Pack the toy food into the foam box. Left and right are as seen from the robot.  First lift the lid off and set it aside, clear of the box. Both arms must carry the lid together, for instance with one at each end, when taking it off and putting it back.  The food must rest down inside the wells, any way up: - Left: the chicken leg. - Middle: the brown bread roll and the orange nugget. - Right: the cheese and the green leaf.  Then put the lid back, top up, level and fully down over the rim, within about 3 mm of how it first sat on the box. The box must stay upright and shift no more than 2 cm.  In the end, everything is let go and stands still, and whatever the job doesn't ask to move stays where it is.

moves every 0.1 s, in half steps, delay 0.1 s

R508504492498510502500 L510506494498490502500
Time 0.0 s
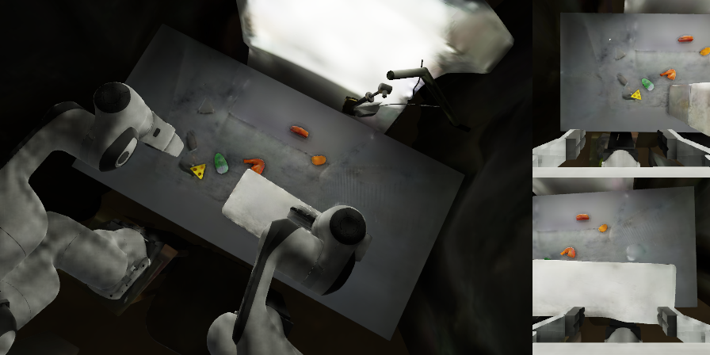C580 R534759263498600501586502450078e477673163 L423760325499600499588501453078e368672225

R517506487496520502500 L521510489496480502500
R529510477492536506500 L535518480492468504500
R538516468488546507500 L547524472488458505500
R542520464485554511500 L555530471484452505500
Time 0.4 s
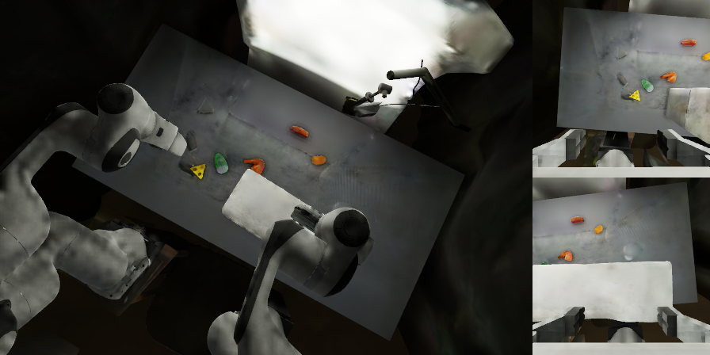C580 R537760261497600500580502440078e476673165 L426761323499600497593500464078e370672226

R544522462485556513500 L557530469482450505500
R544520464485558515500 L557530471482448505500
R544518466485558517500 L557528471482448503500
R544518468487558517500 L557528469480446503500
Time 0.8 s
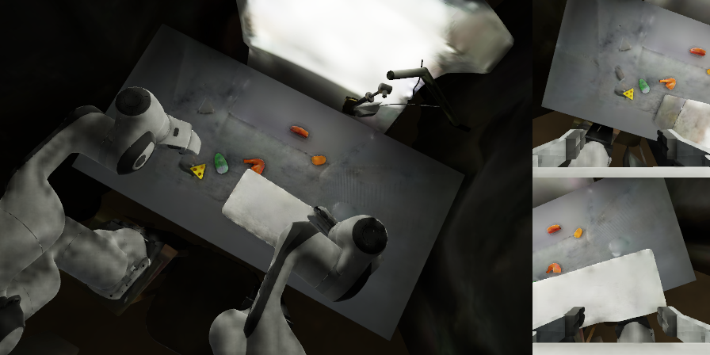C580 R542762256493600497563502423078e475672168 L432765319499600491599500485078e373670229

R543518470487558519500 L559528469480446501500
R541518470489558520500 L559528469480448501500
R541518470489558520500 L559528469482448501500
R541518470491558520500 L561528469482448499500
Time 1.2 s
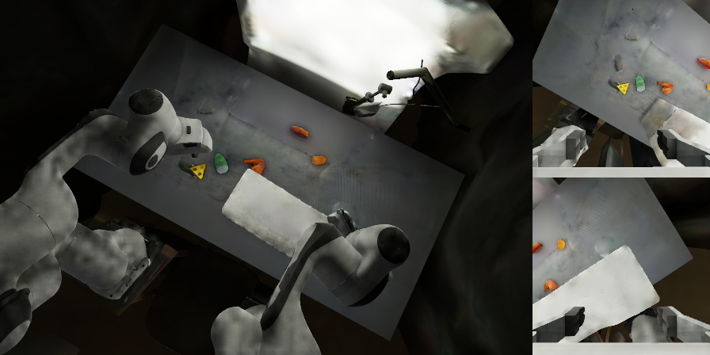C580 R549765251486599496540502408078e477670173 L440769315503598483599499511078e377668233

R541520470493558522500 L561528471484448497500
R541522470493558522500 L563530473486448497500
R541524470493558522500 L563532473486446495500
R539528472495556522500 L563534473486446495500
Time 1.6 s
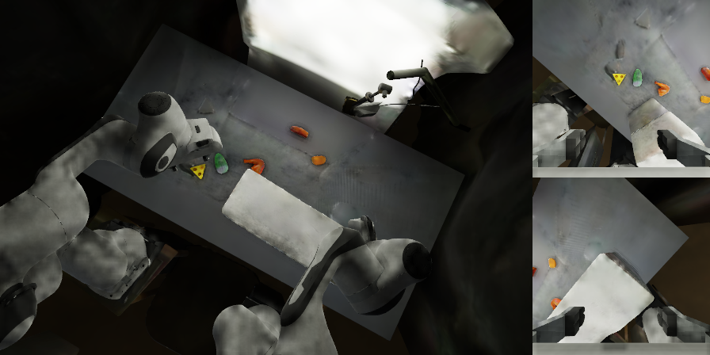C580 R556768245477597500509503400078e481668178 L449772310510596476592500538078e380667237

R539530474497556522500 L561534471486446493500
R537534476497556522500 L557536471488448493500
R537538478499558522500 L555538469488448493500
R533542483499554520500 L550536468490450494500
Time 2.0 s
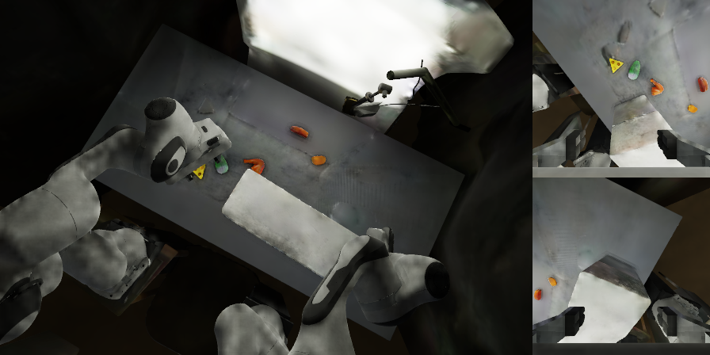C580 R561772241469595507482502402078e485667182 L458775307521594473580499560078e382667240

R531544489501550516500 L543534470492454496500
R524542493499542512500 L535530474494462496500
R518532499500530510500 L523524481496472498500
R512528501500524508500 L517520485496478498500
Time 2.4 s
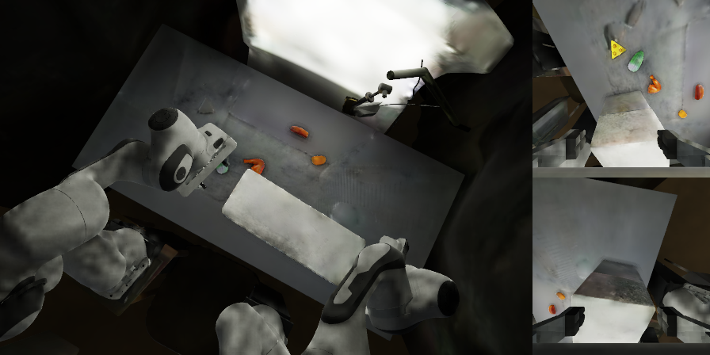C580 R564776239466593515464502407078e489666184 L463778303528592474568500573078e383666242

R510524500500522506500 L515518487498480498500
R508524500500522506500 L515518487498480498500
R506526498500524506500 L517520485498480498500
R506528498502524506500 L517520483498480498500
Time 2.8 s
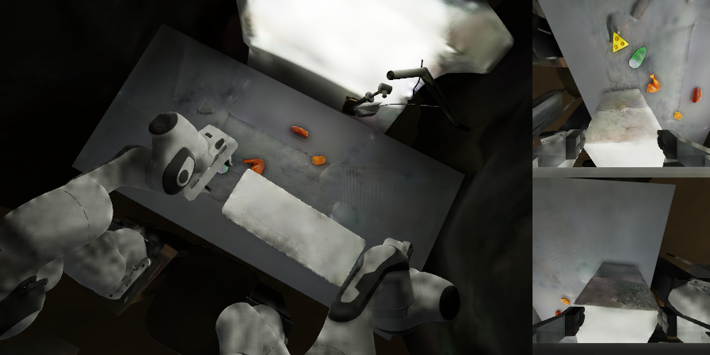C580 R565778239465592519455501411078e492666186 L466780302533591475561500579078e384666243

R504530498502522506500 L517520483498480498500
R500526496500518506500 L511518486498484500500
R498522496500512504500 L504514490500488500500
R498516498500508502500 L500512492500492502500
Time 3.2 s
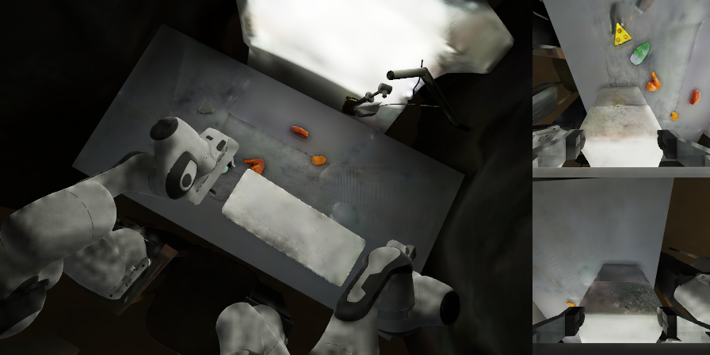C580 R565781239464591522449501414078e493666187 L468781301536590476556500583078e385666243

R498514498500508502500 L498510494502494502500
R498512498500506502500 L498510492
R498512498498506502500 L498510492
R498512498498506502500 L498510492
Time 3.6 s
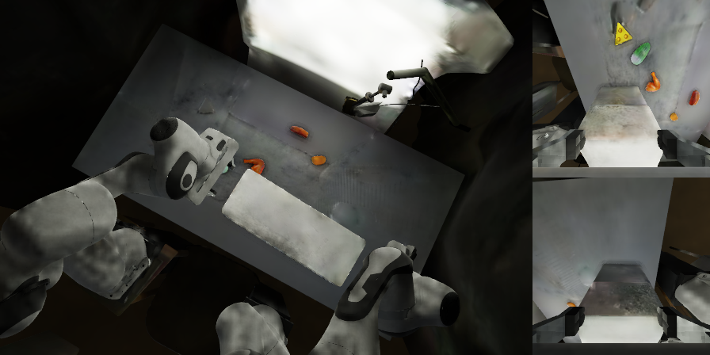C580 R566781239465591522448501415078e494666187 L468781301536590477555500584078e385666243

R498512498498506502500 L498510492
R498512498 L498510492
R498512498 L498510492
R498512498 L498506494
R498510498 L500504498
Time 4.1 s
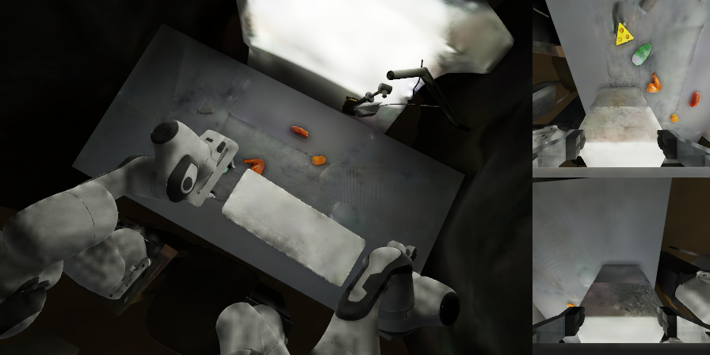C580 R566781239465591522447500415078e494666187 L468782300535591478554500584078e385666243

R498506498
hold
hold
hold
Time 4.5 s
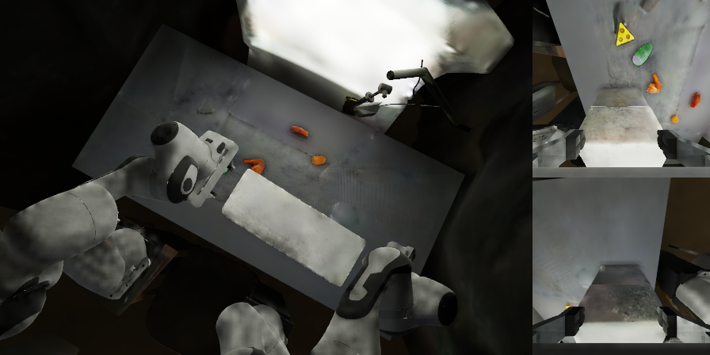C580 R565783238464591522446499416078e495666188 L468782300536591478553500585078e386666244

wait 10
R502526506 L500528502
R501556512502498500500 L498556506500498500500
R501562512 L498562504
R498574508500494502500 L496570500
R496576504498492502500 L496568498
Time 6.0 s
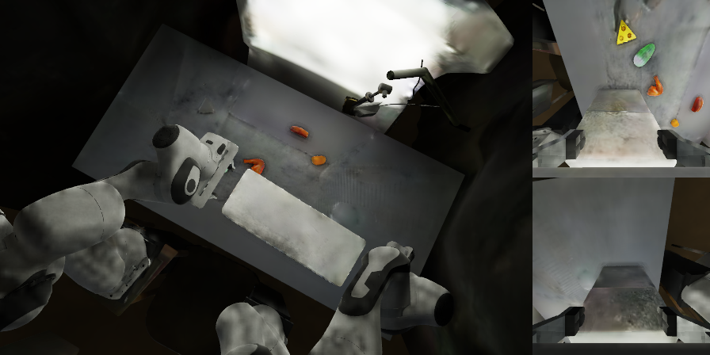C580 R565788239465591524444501417078e498666190 L468789300536591479551500586078e389666248

R498560502498492502500 L498550500
R490542504498494500500 L504530494500506498500
R484524507500494500500 L511512488500506498500
R475512513502494500500 L523500487500506496500
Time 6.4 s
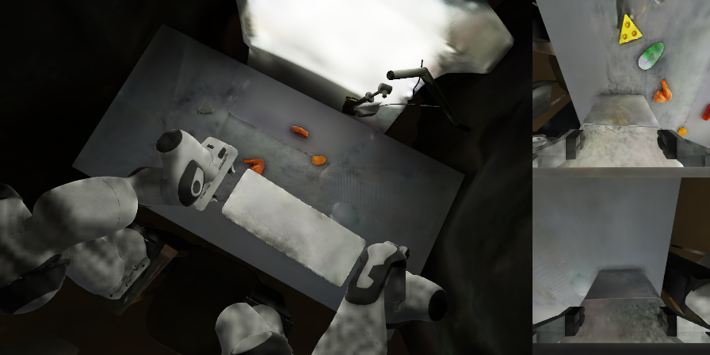C580 R565794239465591523445499417078e502666193 L468795299535591478551501586078e393666253

R471506517502494500500 L529494485502506496500
R469504519502494498500 L529494489
R475502515502494498500 L522496495
R475502515 L520498497
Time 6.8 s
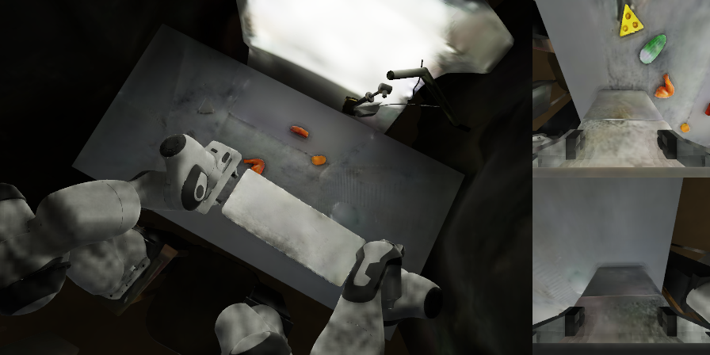C580 R562795241464590523445499416078e502666194 L470795297536591478552500585078e394666253

R477502515 L522498497
R475502515 L524498495
R473502517 L526498493
R475502515 L522498495
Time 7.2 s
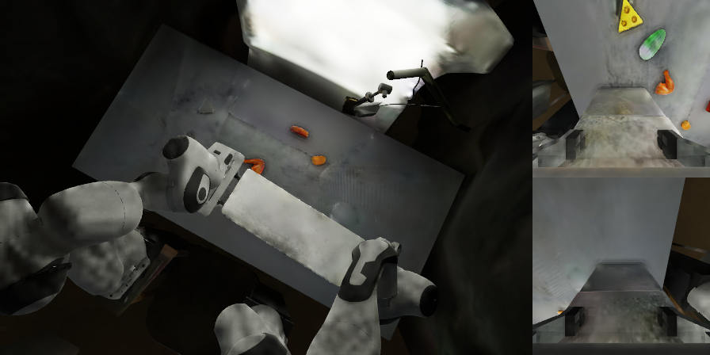C580 R560795242464590523446500416078e501666193 L472795296536591478553500585078e394666254

R481502511 L518498499
R479502511 L518498499
R479502511 L518498499
R479502511 L516498499
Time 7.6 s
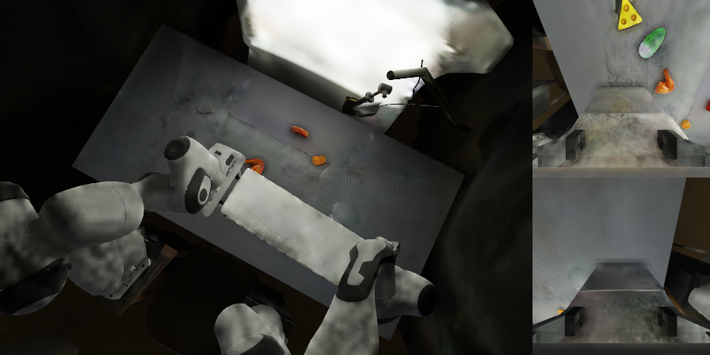C580 R560794242465591523446501416078e500666193 L473795296536591479553499585078e395666254

R479502511 L516498499
R479502511 L516498499
R479502511 L516498497
R480502509 L516498497
R480502509 L516498497
R480502509 L516498497
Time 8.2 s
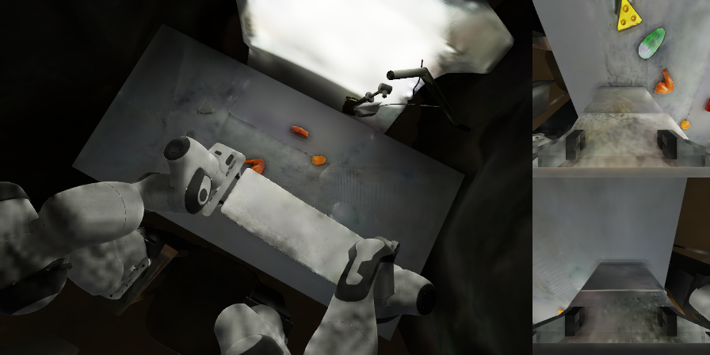C580 R560794243466591523447501416078e500666192 L473795296536591479553499585078e395666254

R478498505 L516496493
R478494503 L514492491
R476482501 L513480489
R474470499 L513466487
R474454499 L513448487
R474440499496500506500 L513430487
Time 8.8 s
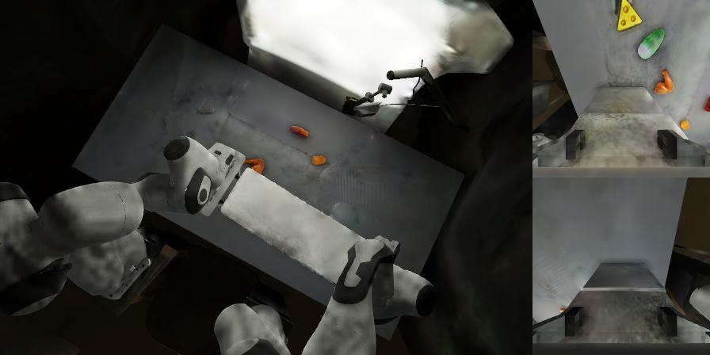C580 R560792243467591524447503416078e498666191 L473794296536591480552498585078e394666253

R474450497496498508500 L511436484
R472464497496498508500 L511448484494500500500
R472482499496498510500 L509462484492500500500
R472494499494498510500 L509474484492502500500
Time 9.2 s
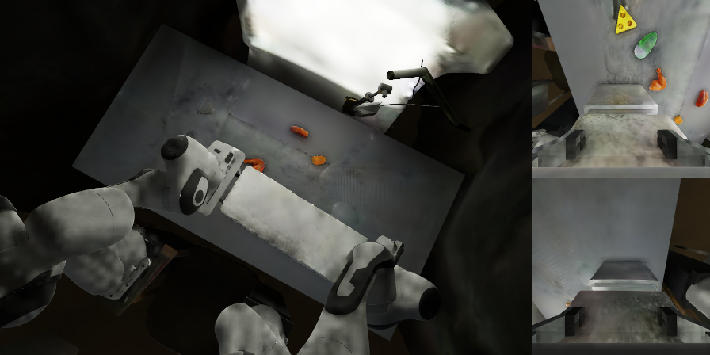C580 R560786243469592525446505416078e493666187 L473789296536591481552497585078e390666249

R472500499494498510500 L509480484492502500500
R472500499494498510500 L511480484492502502500
R474500499494498510500 L511480484492502500500
R474500499494498510500 L511480484492502500500
R465496514494496510500 L498476494492500500500
R456494532494494510500 L484474503492496500500
R443490555494490510500 L465468514492492500500
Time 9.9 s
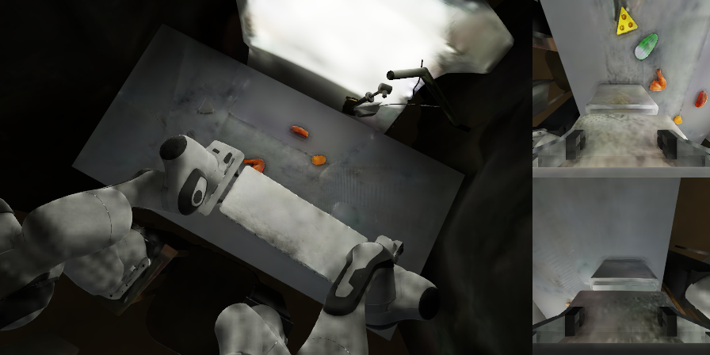C580 R559786244468592524447504415078e492666186 L472788297536591481551497586078e389666247

R434486575496486510500 L451464526492490500500
R430482589496484510500 L443462529494490500500
R430482595498482510500 L443460531494488498500
R430484595498482510500 L443462529494488498500
